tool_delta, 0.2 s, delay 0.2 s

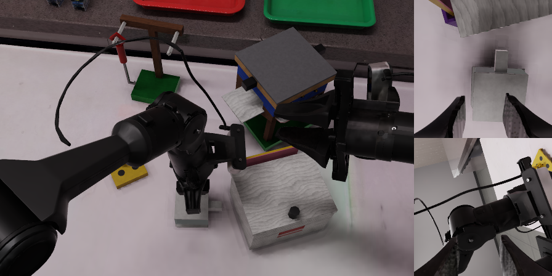R 102 444 290, -89 29 35, 18 93 -32, 35. L -15 663 305, 12 99 4, 3 4 -100, 33. Camera 752, 0 86 51, 100 0 0

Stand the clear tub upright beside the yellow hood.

R500500500500500500501 L483516513496491505501
